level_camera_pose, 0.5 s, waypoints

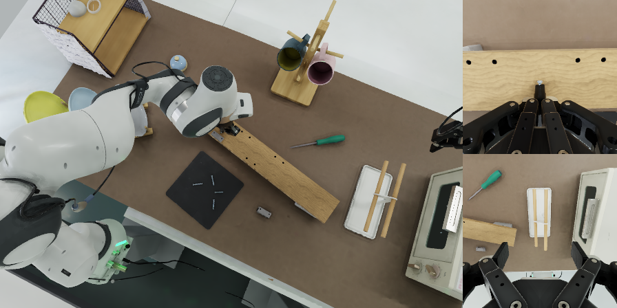R 490 598 148, 2 100 -7, 91 -5 -41, 88. L -25 898 318, 1 100 0, 77 -1 -64, 3. Camera 979, 0 97 25, 100 0 0
R623650287502600493591495459088 L494725330501600500577499436003

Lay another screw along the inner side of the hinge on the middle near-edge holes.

L493725330500600500577500437000
